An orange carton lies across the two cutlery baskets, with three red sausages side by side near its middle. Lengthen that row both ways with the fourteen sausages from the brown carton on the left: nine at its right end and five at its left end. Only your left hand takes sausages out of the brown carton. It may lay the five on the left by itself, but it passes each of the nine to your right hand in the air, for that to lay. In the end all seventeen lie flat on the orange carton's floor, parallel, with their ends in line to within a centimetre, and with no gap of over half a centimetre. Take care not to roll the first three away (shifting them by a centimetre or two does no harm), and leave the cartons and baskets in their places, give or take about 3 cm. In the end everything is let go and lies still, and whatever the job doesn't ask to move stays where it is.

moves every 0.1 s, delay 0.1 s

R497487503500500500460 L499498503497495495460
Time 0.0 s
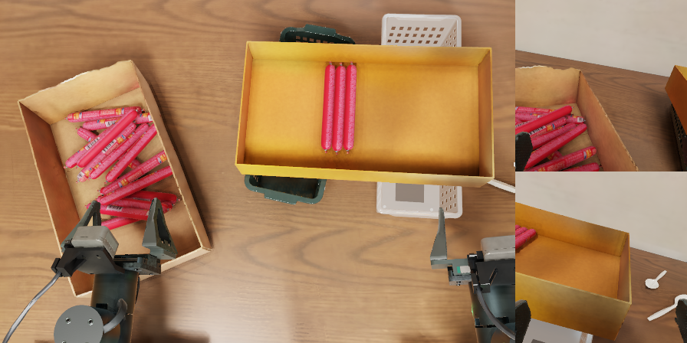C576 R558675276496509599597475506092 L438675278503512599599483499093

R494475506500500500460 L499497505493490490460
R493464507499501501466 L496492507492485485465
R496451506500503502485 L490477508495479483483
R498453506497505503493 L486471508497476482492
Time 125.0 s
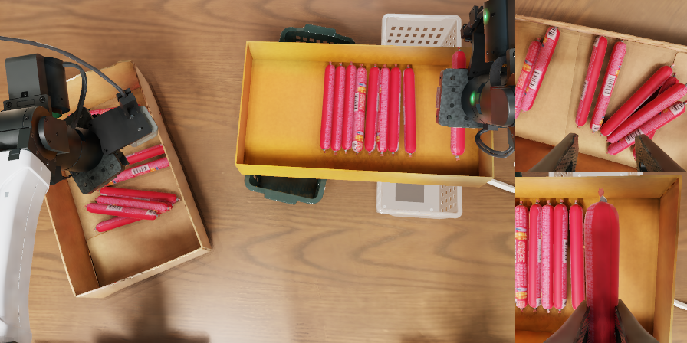C576 R552669311497593537600505495015 L429684297508598518554511416036

R506521501495503496500 L495511489496499500500
R506519500496503496500 L496511489496499500500
R506519500496503496500 L496511489496499500500
R506519500496503496500 L496511489496499500500
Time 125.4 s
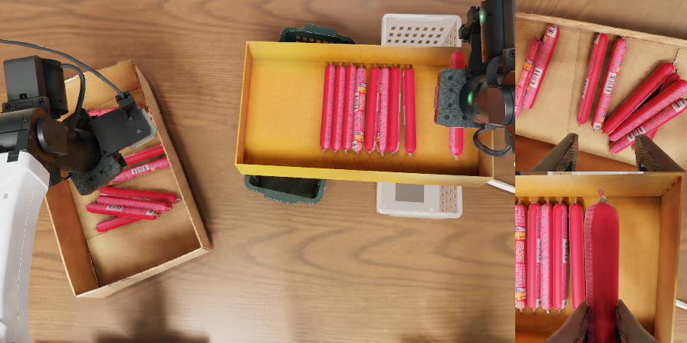C576 R552670311498593536600505494015 L429684297508598518553511416036

R506517500496502497500 L497508492497499500500
R504511500497502498500 L498504495
R502504500 L499502497
hold
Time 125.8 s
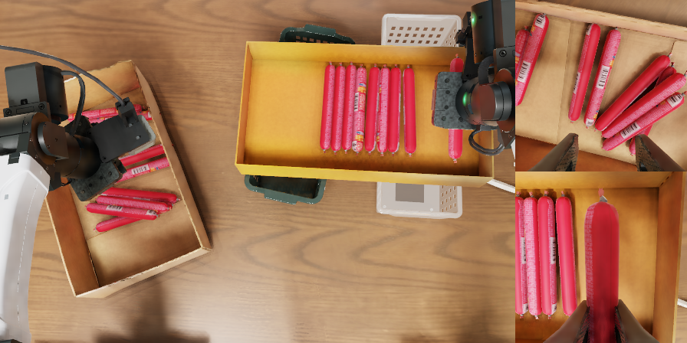C576 R554674311501595533600502492015 L428686294507599515554509416036

hold
hold
hold
R495507505 L494513506499504499493
R491515511 L488525511498508498493
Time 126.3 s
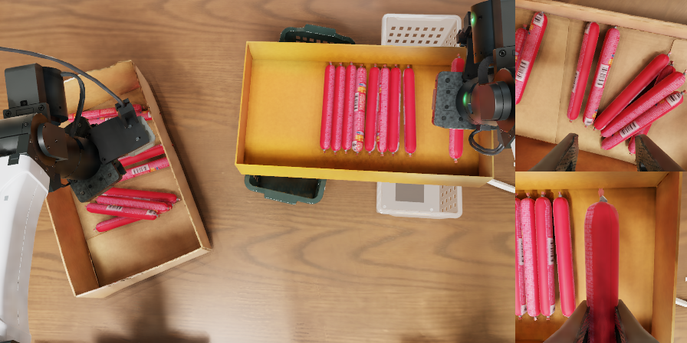C576 R554674311501594533600501492015 L428686294507598516553509416035

R488521513 L486535513496511496500
R490526510496499500500 L488543513495514495500
R492526509496499500500 L490543514498515494500
R494524509496500500500 L491540514499515494500
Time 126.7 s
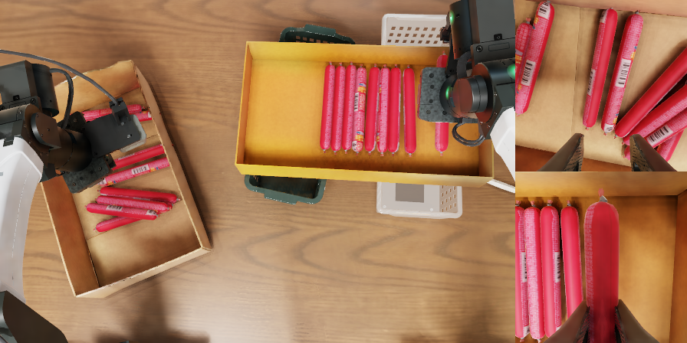C576 R550681316501595532600501493015 L421695300509598515547509412030

R495525506495500499500 L494541510498515494500
R496524504495500499500 L496539509498514494500
R498521504496500499500 L497535508499512495500
R499514503497500500500 L500527506499510495500
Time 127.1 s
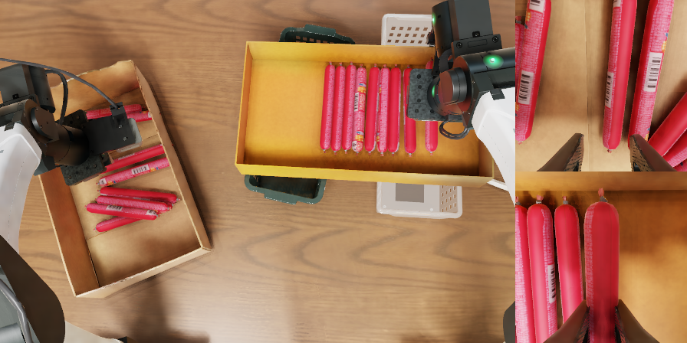C576 R549690317502596526600500493015 L417706304513598514535509407030

R499511502 L503524503498507495500
R499509502498500500500 L505523501497504495500
R499508501 L506522500496502495500
R499507501 L506518499496501496500
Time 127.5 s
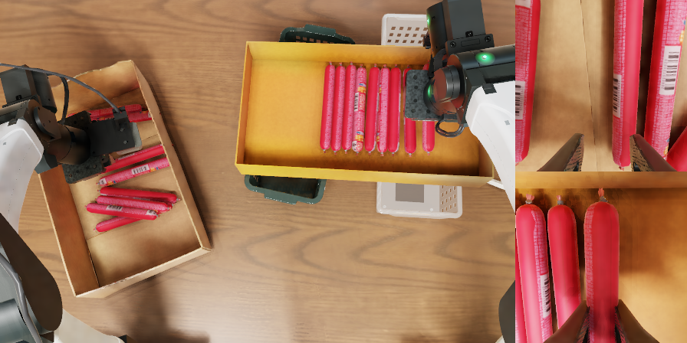C576 R549693318502597524600500493015 L416711305515598513530508405030

R498505501 L506517499496501496500
R498505501 L506517500497501496500
R498506501498500500500 L506519500496501496500
R499508500 L506520499496500496500
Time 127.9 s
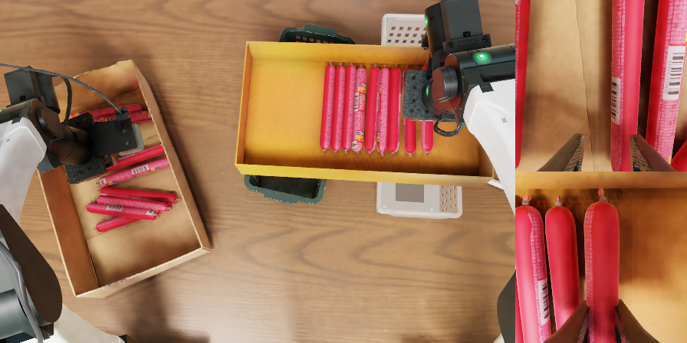C576 R549694318502597524600500492015 L416714305516598512529507405030

R499507500 L506520499496500496500
R499502501 L506516499497500496500
R498500501 L506515498497501496500
L507515498497501496500
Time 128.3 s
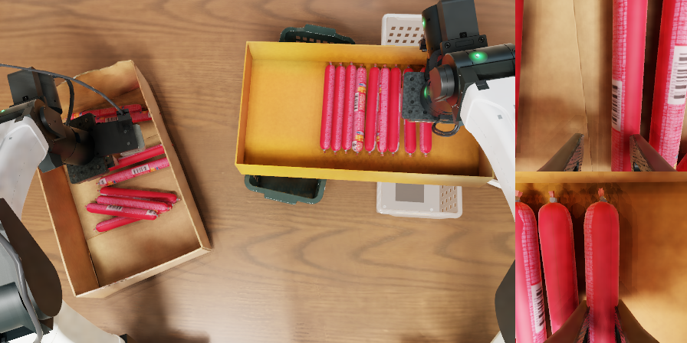C576 R549696318502598522600500492015 L416715305516598511529506405030

L507515498496500496500
L507515498496500496500
L507515498496500496500
L506514498497501496500
L506514498497500496500
R500498501 L506514498496500496500
R500498501 L507514498496500496500
R500498501 L506514498497501496500
R500498501 L506514498497501496500
R500498501 L506514498496501496500
R500498501 L507514498496500497500
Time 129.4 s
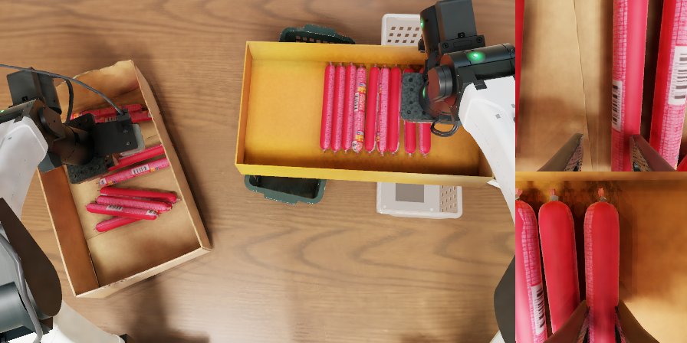C576 R549697318502598521600499492015 L416715305516598511530506405030

R500498501 L507514498496500497500
R500498501 L506514498496501497500
R500498501 L506514498496501497500
R500498501 L506514498496501497500
L506514498496501497500
L506514498496501497500
L506514498496500497500
L506514498496500497500
L505513500497501497500
L504512502497501497500
L503510503497501497500
L502509505498500497500
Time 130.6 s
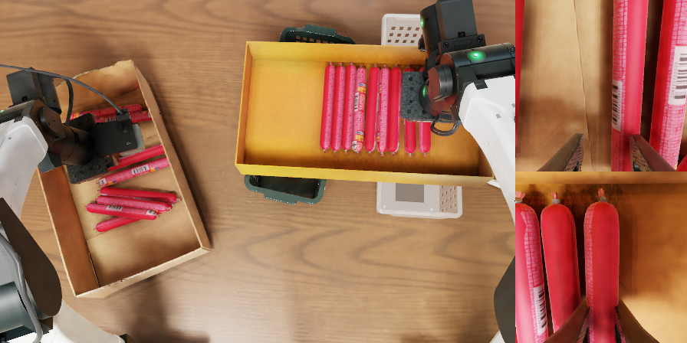C576 R548697318502598522600500492015 L416715305517598511530506405030

L501508506
L500507508
L499506509
L499504509500501498500
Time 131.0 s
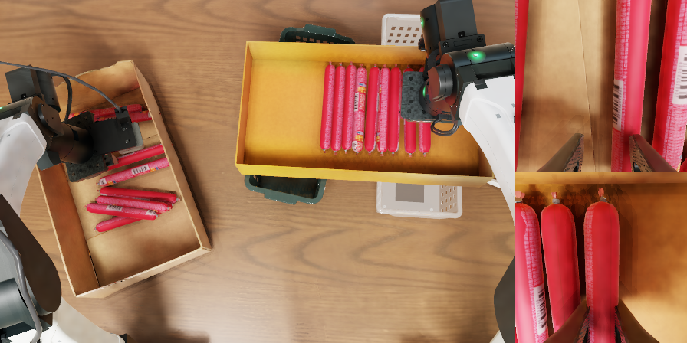C576 R549697318502598522600500492015 L415715306517598511530505405030

L498504509
L498503508
L498503507
L499503505
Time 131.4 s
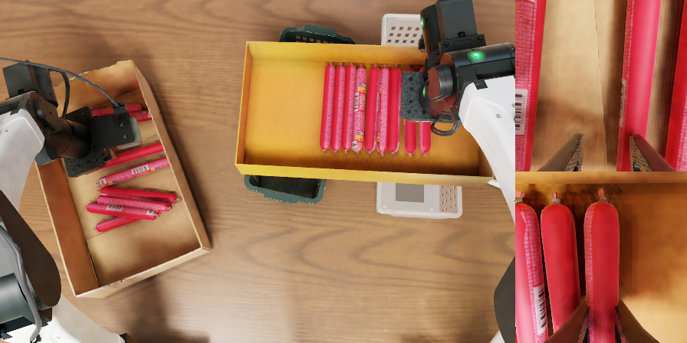C576 R549697318502598522600500492015 L415715308518598512529506405030

L500503504
L500503503
L500503503
L500503503
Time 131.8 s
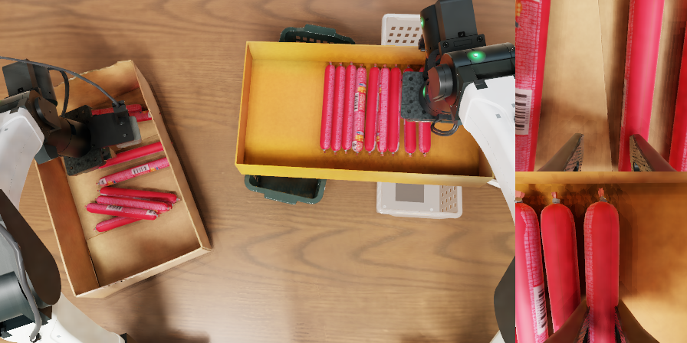C576 R549697318502598522600500492015 L415715309518598512529507405030

L500503502
L501503501
L501503499
L501502498
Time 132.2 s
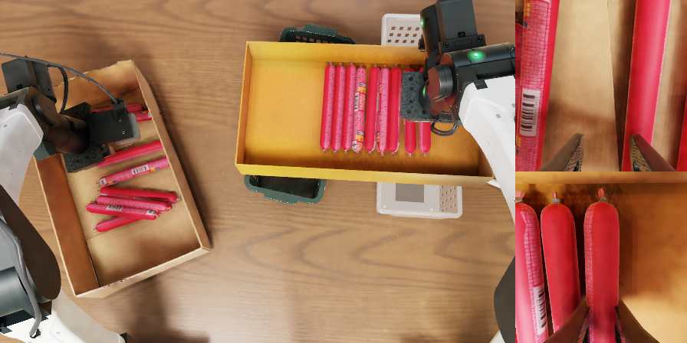C576 R549697318502598522600500492015 L414715310518598512529506405030

L502502498
L501502498
L501502498
L501502498
L501502498
L501502498
R500500500500500500514 L501496498501500501500
R500500500500500500505 L501489498
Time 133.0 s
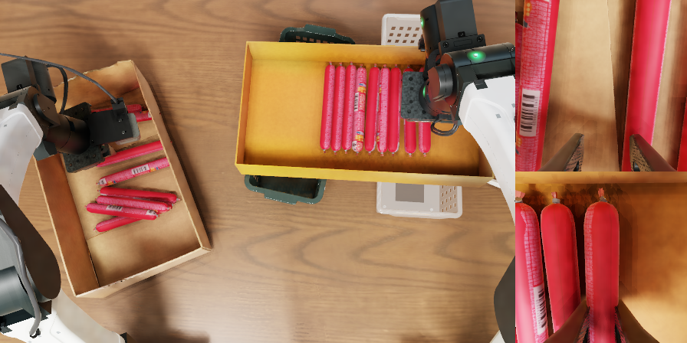C576 R549697318502598522600500492018 L414715310518598512529506405030

R497500500 L501483498503500501500
R495500500 L500476499504500502500
R495498500501500500500 L499465501508500503500
R495498500 L498453504511500504500
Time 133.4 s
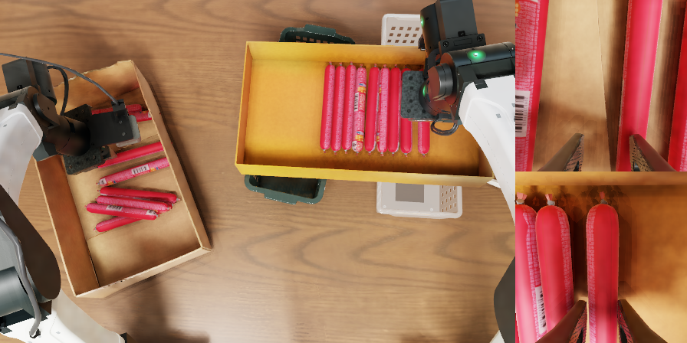C576 R548696319502598522600500493021 L415715308519598510529504404030

R496488500503500501500 L500444503513500505500
R497479500506500501500 L503444499512500504500
R498464499509500502500 L508448494510500503500
R499451498511500502500 L513453489508500503500
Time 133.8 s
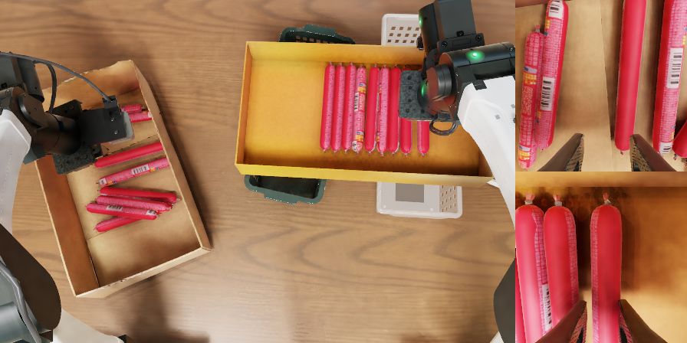C576 R548694319502597524600500493021 L415703307517597516529510405030

R503455493509500502500 L514462490506499502500
R506466491506500501500 L512470493506499502500
R508478489503500501500 L510476496505499502500
R508485490 L508479495504499501500
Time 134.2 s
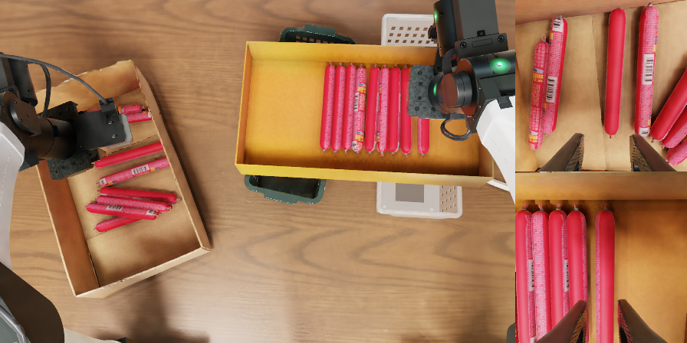C576 R548682317501595531600502493021 L418695304517597518528512405030

R509487491 L507479496505498502500
R509489491 L506479498506498502500
R509490492 L506479498505499502500
R508491492 L505480498505499502500
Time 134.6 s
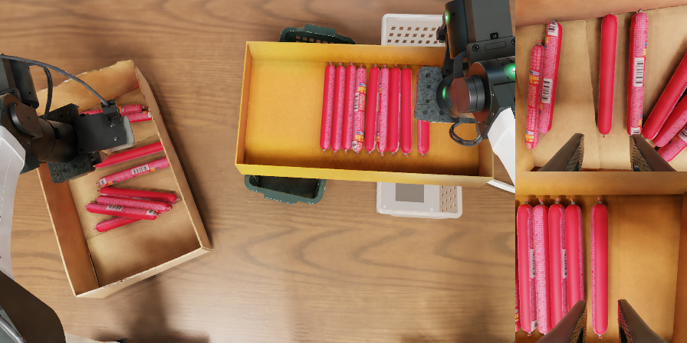C576 R549678314500595532600502493021 L419694303517597517529512405030

R508492492502500500500 L505481498505499502500
R508492493 L505480499506499502500
R507495493 L505481499506499502500
R506500494 L504483500505499502500
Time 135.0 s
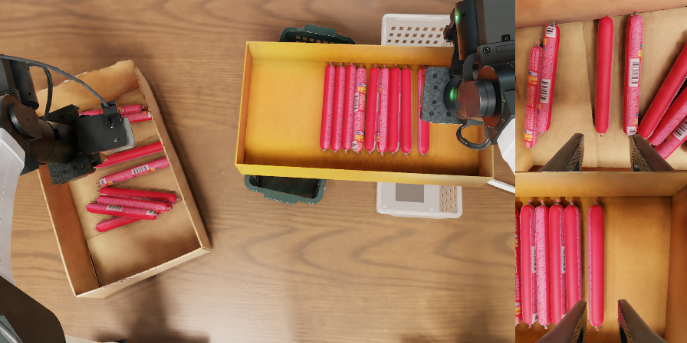C576 R550675314500594534600502493021 L420693302517597517529512405030

R505503494 L504484500505499502500
R505504494 L504484500505499502500
R505504494 L503484500505499502500
R505504494 L502487500504499502500
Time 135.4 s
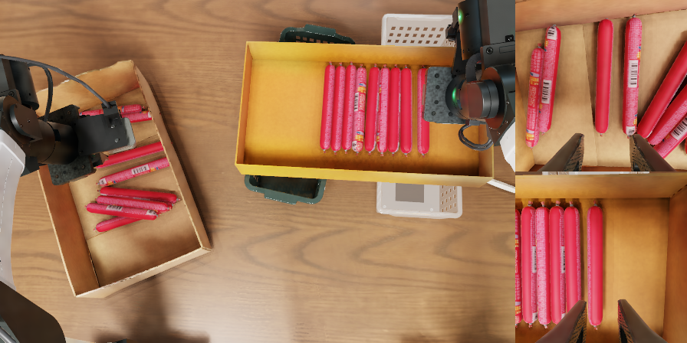C576 R551675313500594535600502493021 L420691302517597518528513405030

R504503494 L501492500
R502502496
R501501498
hold
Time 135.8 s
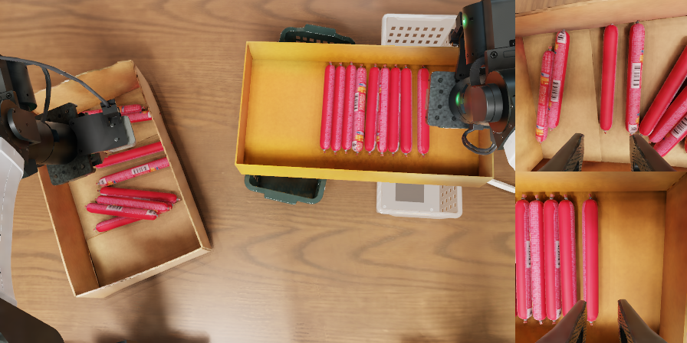C576 R552675312500594534600502493021 L421688302516596521529516406030

hold
hold
hold
hold
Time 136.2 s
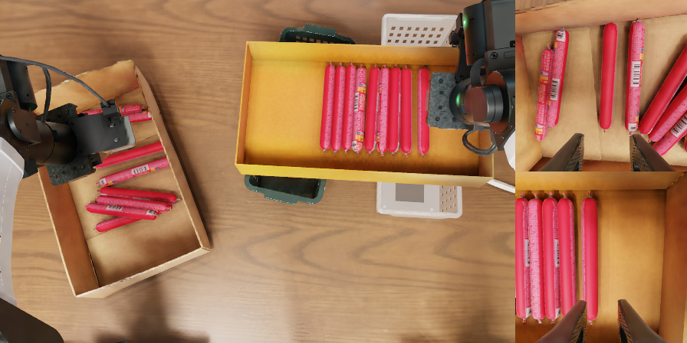C576 R552675312500594533600502493021 L421689302515597521529516406030

L498515498495500499500
L497530495490500498500
L495544492485500497500
L496540493486500497500
L495541492487500498500
L494539493488501498500
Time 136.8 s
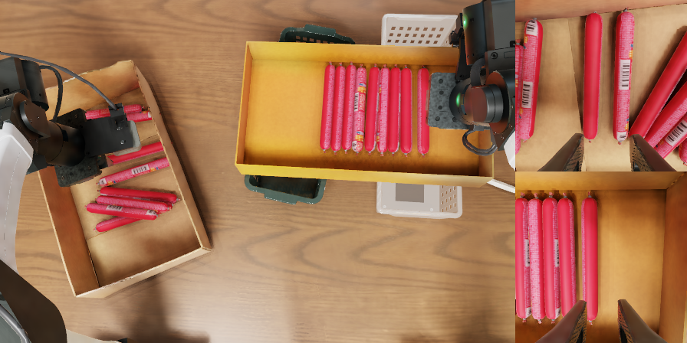C576 R552675312500594533600502493021 L421697300517598510530505405030

L494543492487501498500
L494541492488501498500
L494534494491501499500
L495528497494501499500
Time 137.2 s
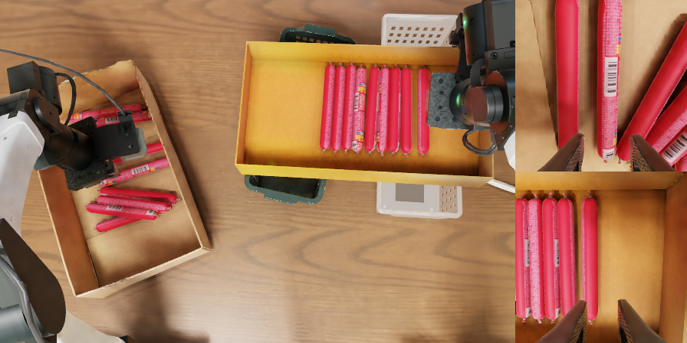C576 R552675312500594533600502493021 L420707298518598499530493405030

L495526498495501498500
L496521497495500498500
L496520497496500498500
L496518498497500499500
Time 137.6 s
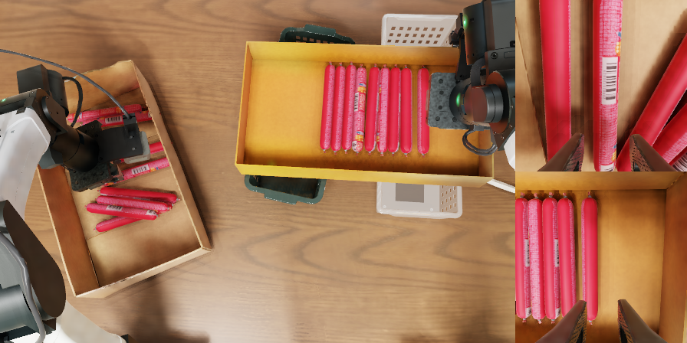C576 R552675312500594533600502493021 L420712297519598495530489405030

L496520498496500498500
L496521496495501498500
L496521496495501498500
L496518498497500499500
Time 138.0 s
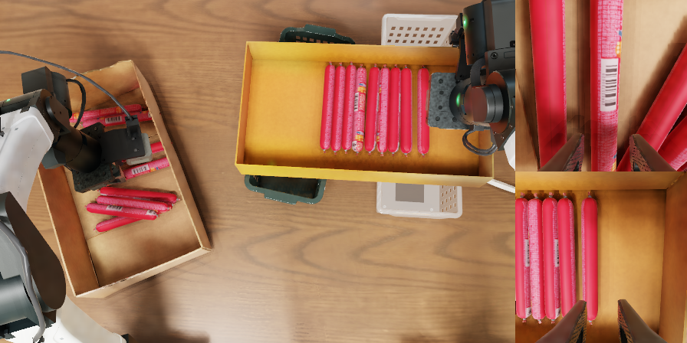C576 R552675312500594533600502493021 L420715297520598492529487405030

L496514499
L496513499
L496512497497501499500
L496512497497501499500
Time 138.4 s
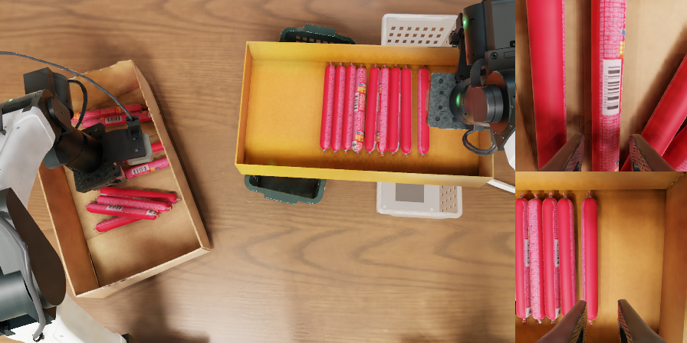C576 R552675312500594533600502493021 L420716297519598492529487405030

L496512498
L496512499
L497509499
L497504501
L498501502
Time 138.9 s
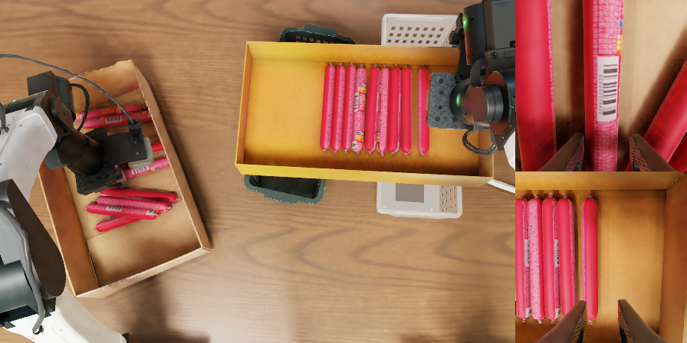C576 R552675312500594533600502493020 L420719296520597489529483406030

L498500502
L498500502
L498500502
L499500502
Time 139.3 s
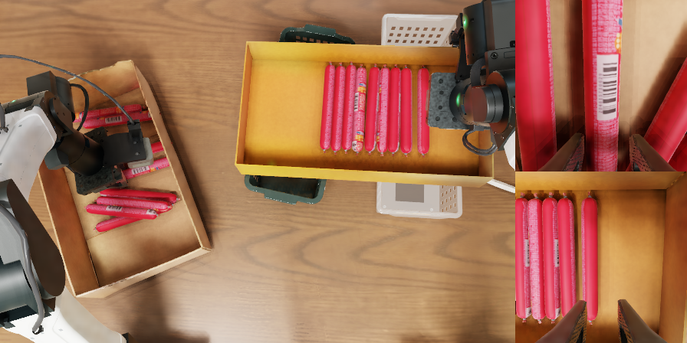C576 R552675312500594533600502493020 L419719296520597489528483406030

L499500502
hold
hold
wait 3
R500490500 L500500500500500500481
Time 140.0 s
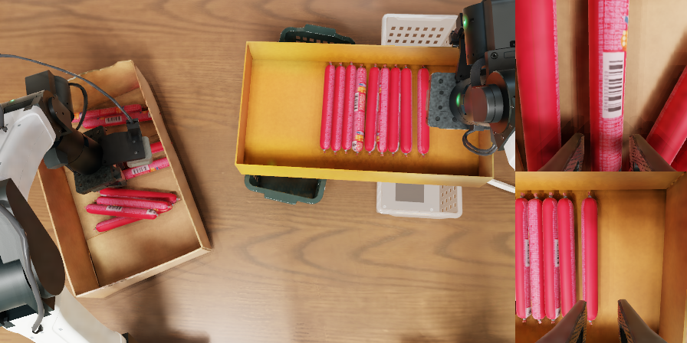C576 R552675312500594533600502493020 L419719296520597489529484406030

R499480500 L500500500500500500481
R497471501500500503500 L501500500500500500491
R495465507502500507500 L501499499500500500494
R489472506501499510500 L500484500503500501494
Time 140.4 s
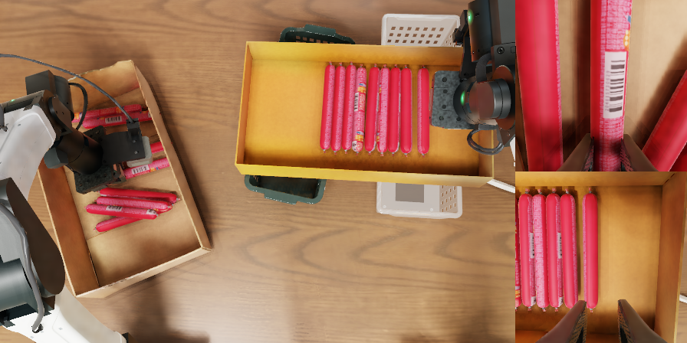C576 R552670310499595532600503493020 L419719297520597490529484406017

R483479505500499511500 L499469500506500501494
R483489504499499509500 L499468502507500502504
R482494504498499508500 L498456503508500502500
R480498503497499508500 L499451503506500502500
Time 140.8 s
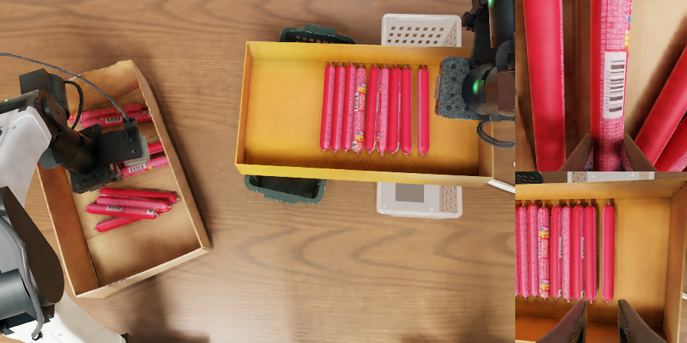C576 R549663311491593535599512494020 L419715296520598491529486405017

R478498503497499508500 L498445504507500502500
R482500504497500507500 L497455508508500502500
R478501503496499507500 L502455507505496499500
R473501503496499509500 L507453504501493496500
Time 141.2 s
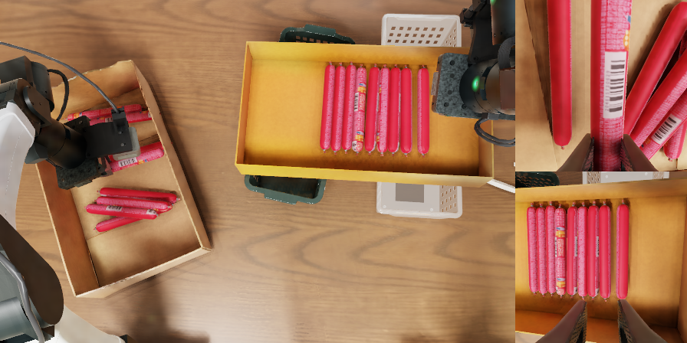C576 R546661311485593534598518493020 L418703296519598493529487405017

R474501503497499508500 L508458505501492495500
R472501502496499509500 L517460509501487493500
R469500503497499510500 L527462507498483489500
R464499503497498512500 L537465509496480487500
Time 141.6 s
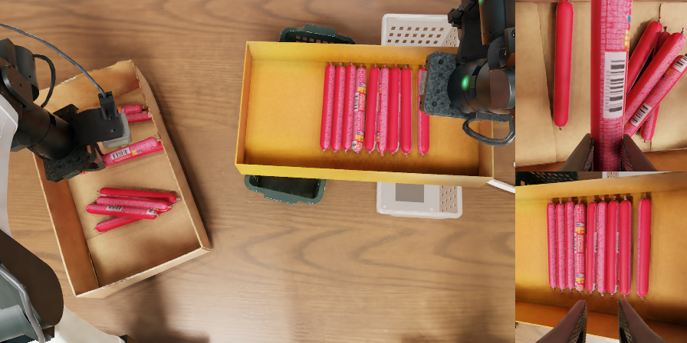C576 R541660310478592533596526493020 L420692297523597490536482408017

R463499503497498513500 L545470510495478485500
R462499503497499513500 L551475510493478484500
R462500503496499513500 L552477509492477483500
R462501502495499513500 L552476509491476483500
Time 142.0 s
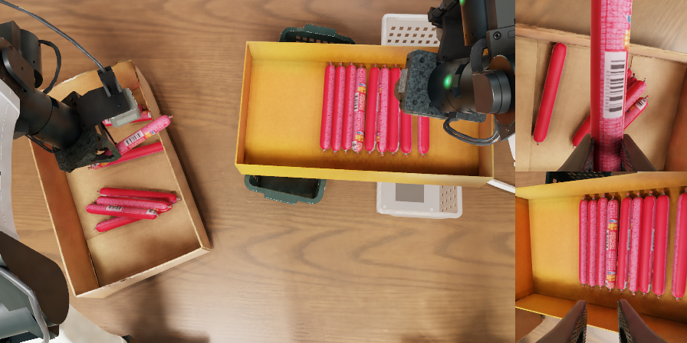C576 R532659310467589533593536494020 L431683298535593490550472418017

R463502502495499513500 L553475508490476483500
R463502502496498513500 L553475507490476483500
R463502500495498513500 L554475507490476483500
R463505498494498513500 L554475506489475483500
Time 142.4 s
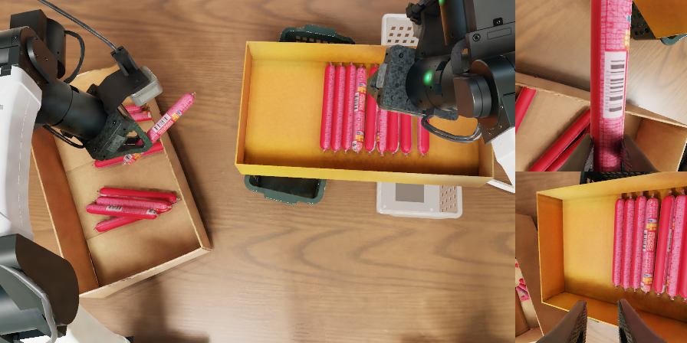C576 R523656311456584533588548495020 L445678300549587490562458434017

R463507497493498512500 L554474506490475482500
R463509495492498512500 L554474505490475482500
R464509495492498512500 L555474500489476482500
R464510495492498512500 L556473496488476482500
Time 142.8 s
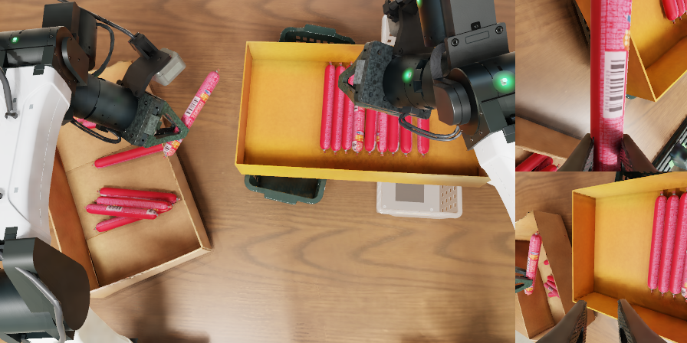C576 R513655312446577533581558497020 L459676304561579495568444453017

R465509495492498512500 L556474495487476482500
R466512495492498510500 L553475493486477482500
R469514496492499508500 L547477491485479483500
R473516497492499505500 L538479489485482485500
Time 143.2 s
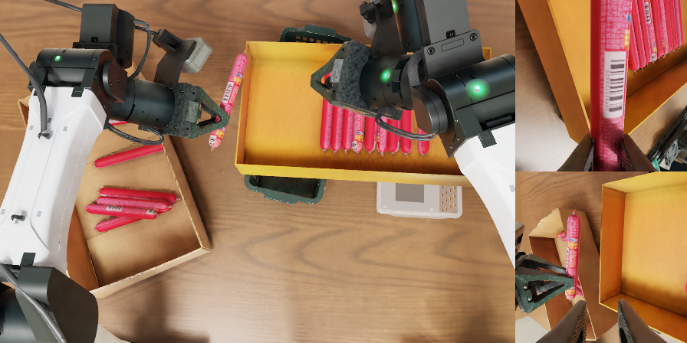C576 R505654312437571532574567497020 L474673307571571505569433472017

R478519498492499503500 L531481488487486487500
R482521500493499501500 L526483488490490490500
R485523500493499500500 L523483488492493492500
R486522500494499500500 L521484489494495493500
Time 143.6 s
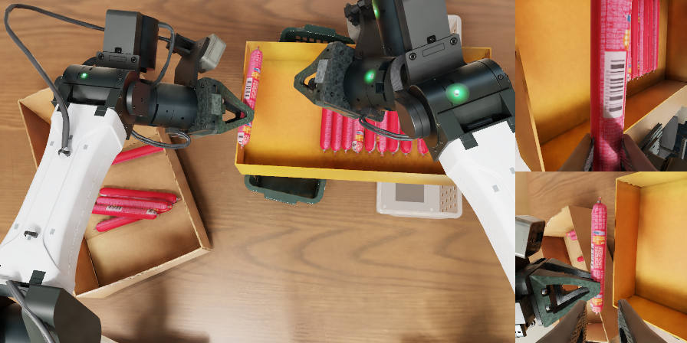C576 R500655312434569531571570495020 L482672307575565508566426488017

R487521500495498499500 L518484489496496493500
R487520500495498499500 L516485488497497494500
R487520501495498499500 L515485488497497494500
R488520501495499499500 L516485488498498494500
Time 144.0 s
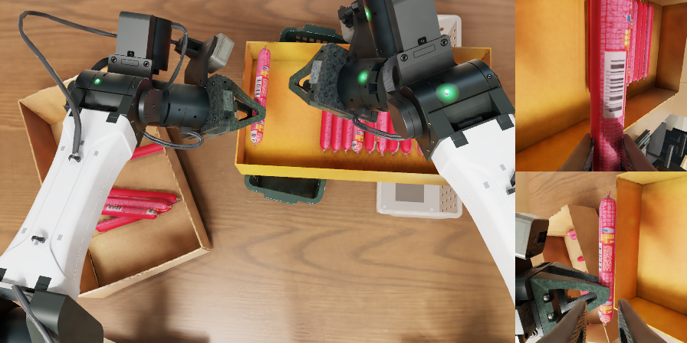C576 R499657312434569530571571495020 L486671308577563510564423495017

R489519501495499499500 L514485488498498495500
R490518500495499499500 L511486487498499495500
R491518499495499498500 L508486488499500496500
R491518499496498498500 L506486488500501496500
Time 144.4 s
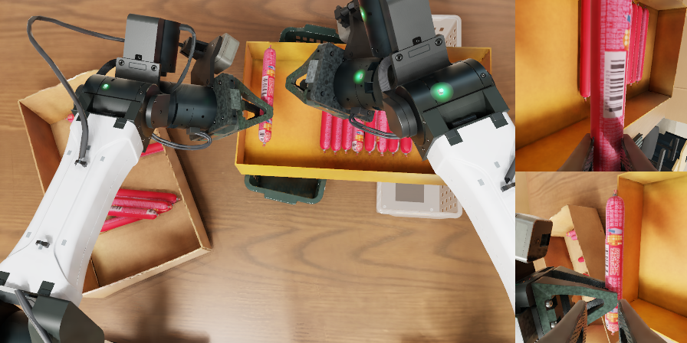C576 R498657313434568530570571495020 L489671308577562511563422499017

R491517499496498498500 L507486488501502497500
R492517500496499498500 L506486488501502497500
R494514500496499499500 L506488490501502497500
R497507500 L504493493
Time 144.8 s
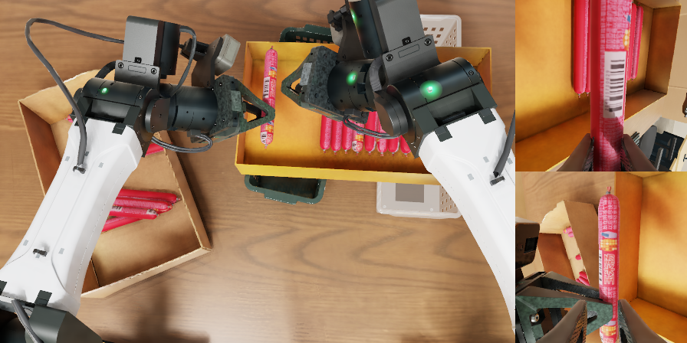C576 R496660313434570527571570494020 L490668306578561511562421498017

R499502500 L502499496
L500502498
hold
hold
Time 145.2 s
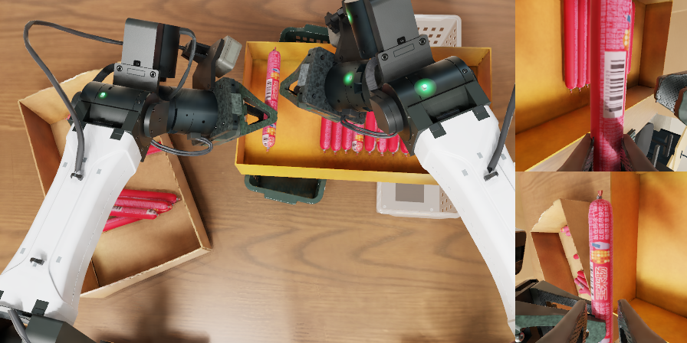C576 R496662313434570526571570493020 L490667305580560510560420498017

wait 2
R497503501500500500514
R495506501500500500514
R492510502500500500507
R491513502
